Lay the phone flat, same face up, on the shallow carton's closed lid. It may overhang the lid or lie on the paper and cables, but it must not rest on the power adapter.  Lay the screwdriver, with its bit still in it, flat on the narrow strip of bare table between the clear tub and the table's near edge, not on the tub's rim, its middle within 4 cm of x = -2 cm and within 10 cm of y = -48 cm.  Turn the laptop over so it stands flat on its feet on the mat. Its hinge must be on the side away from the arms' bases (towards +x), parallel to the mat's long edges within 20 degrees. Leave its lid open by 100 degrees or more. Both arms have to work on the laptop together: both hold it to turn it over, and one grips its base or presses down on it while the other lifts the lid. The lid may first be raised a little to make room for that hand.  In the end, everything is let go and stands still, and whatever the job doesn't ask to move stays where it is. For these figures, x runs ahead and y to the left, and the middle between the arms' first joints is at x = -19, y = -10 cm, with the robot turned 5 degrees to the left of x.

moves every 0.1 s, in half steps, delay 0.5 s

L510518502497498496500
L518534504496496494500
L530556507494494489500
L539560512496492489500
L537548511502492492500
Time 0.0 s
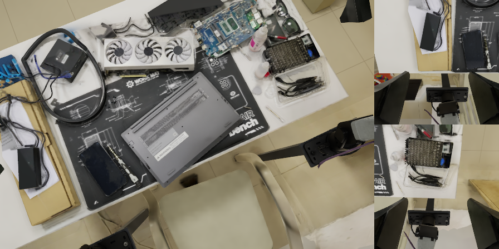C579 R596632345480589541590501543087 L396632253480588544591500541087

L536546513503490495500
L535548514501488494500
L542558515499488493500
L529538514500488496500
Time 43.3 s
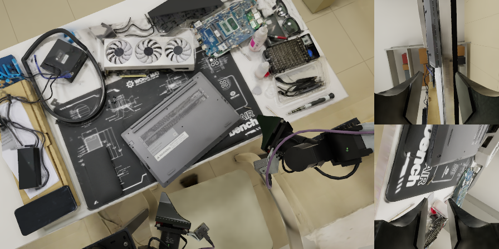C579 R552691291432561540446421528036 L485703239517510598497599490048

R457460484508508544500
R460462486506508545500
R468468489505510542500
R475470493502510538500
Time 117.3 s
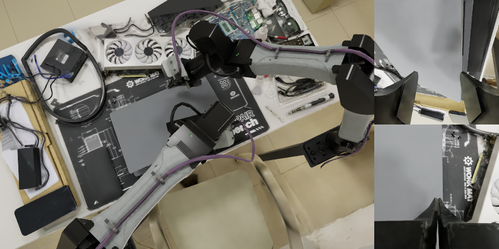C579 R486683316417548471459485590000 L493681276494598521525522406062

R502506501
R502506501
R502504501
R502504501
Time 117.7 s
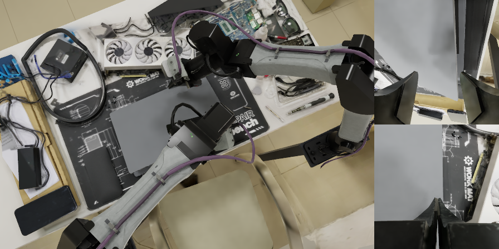C579 R486683315417548470459486590000 L493681275494598519525520405062

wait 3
R524500500507500499500 L498500499511500505500
R547498500515498501500 L495500496520502509500
R571488500527496504500 L497496496527502508500
R575458509536496513500 L502480510536500504500
R569442513539494516500 L505470522540496499500
R566444515541494517500 L503468526542494500500
R568454514542494515500 L502474523540494499500
R570466511541494512500 L501476521540494499500
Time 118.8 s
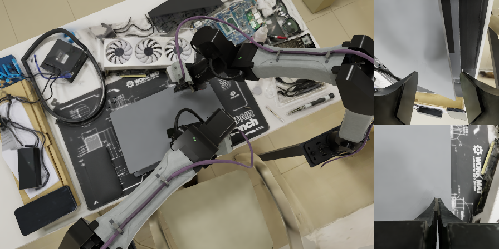C579 R494690314421554471458486590000 L491686270488598519520521404062

R572466512541494511500 L504476520540494499500
R571462513542494509500 L505472522541494497500
R571464513540494508500 L505472522541494497500
R576474503544492505500 L504472520544494496500
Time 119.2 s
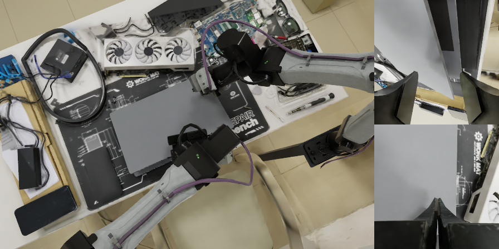C579 R508685314419555478457470585000 L491685269485594530518533407062

R584490491544488501500 L502470519548494496500
R562498490532490497500 L506470520541494493500
R547508480533484496500 L505472522544494492500
R538518471536480495500 L507474523548492492500
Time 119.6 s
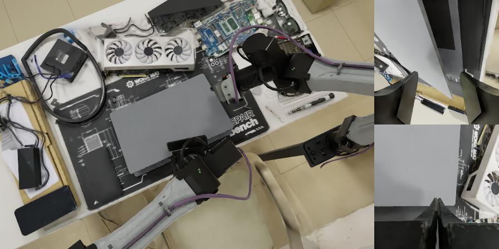C579 R520681315418555486456453576000 L490685267482590541515543411062

R537532453538472494500 L503482517549494494500
R526528444539466496500 L508488517549494494500
R515524441539462501500 L508490521545494493500
R510522445539462503500 L509492524544492492500
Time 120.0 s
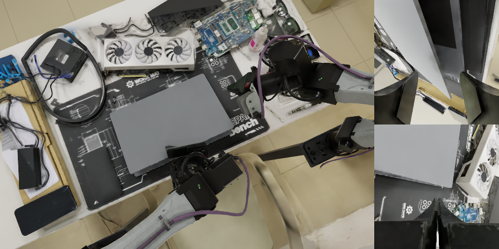C579 R530680313417556492453439564000 L489685266481583552513555417062

R501506465531474506500 L512482526536492488500
R495496473529476509500 L513484524534492489500
R491492476528478511500 L511488523531494490500
R494496471526476510500 L507494519530494492500
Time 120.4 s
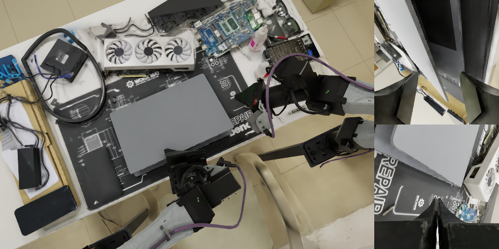C579 R537688305422561490441433546000 L488689264478575563509566425062

R493494477522482510500 L506492516526494492500
R491490482519484511500 L508490517524494491500
R491488487516486512500 L509490518523494493500
R490488484515486511500 L508492517522494495500
